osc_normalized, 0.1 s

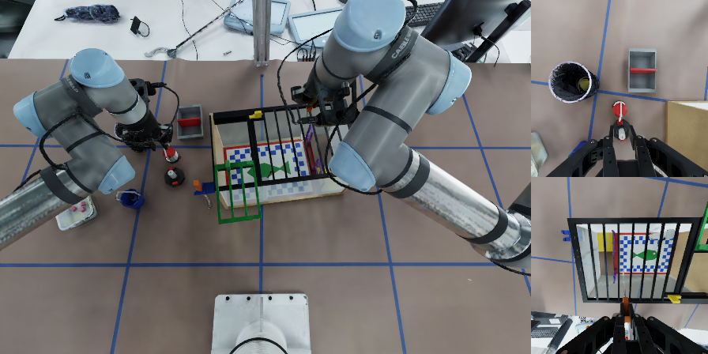R 576 -135 283, 31 4 -95, -12 99 0, 12. L 541 299 127, 0 0 -100, 12 -99 0, 33. Camera 186 -8 796, 35 -2 -94, -1 -100 1

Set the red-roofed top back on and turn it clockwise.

[0.000, 0.000, 0.000, 0.000, 0.000, 0.000, 1.00, 0.015, 0.001, -0.038, 0.000, 0.000, 0.000, 0.26]
